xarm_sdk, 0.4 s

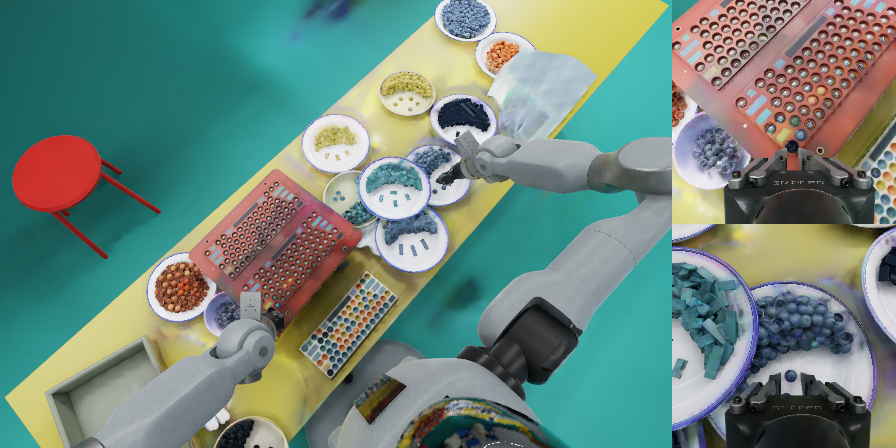R 352 -594 15, 34 -4 -94, -11 -99 0, 23. L 370 47 121, 26 -23 -94, -66 -75 0, 14. Camera 154 26 1148, 25 -24 -94, -68 -73 0
right.set_servo_cartesian([352.1, -594.3, 15.4, 179.9, -20.1, -6.1])
right.set_gripper_position(194)
left.set_servo_cartesian([369.7, 47.2, 120.5, 179.9, -20.0, -41.6])
left.set_gripper_position(119)

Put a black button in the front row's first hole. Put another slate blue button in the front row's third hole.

right.set_servo_cartesian([352.1, -594.4, 15.4, 180.0, -20.2, -6.2])
right.set_gripper_position(199)
left.set_servo_cartesian([371.9, 43.8, 119.3, 180.0, -20.3, -41.2])
left.set_gripper_position(0)
